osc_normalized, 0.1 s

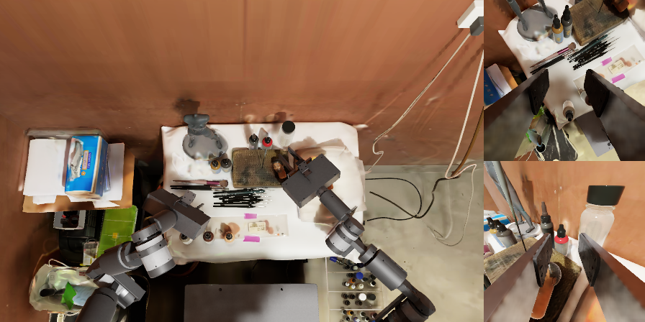R 605 -104 106, 77 57 -27, 60 -80 1, 30. L 439 176 178, 38 -23 -90, -52 -86 0, 43. Camera 228 39 1322, 28 0 -96, 0 -100 0

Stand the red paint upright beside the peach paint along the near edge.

[0.017, 0.027, -0.030, 0.002, 0.003, 0.002, 0.34, 0.000, 0.000, 0.000, 0.000, 0.000, 0.000, 0.01]
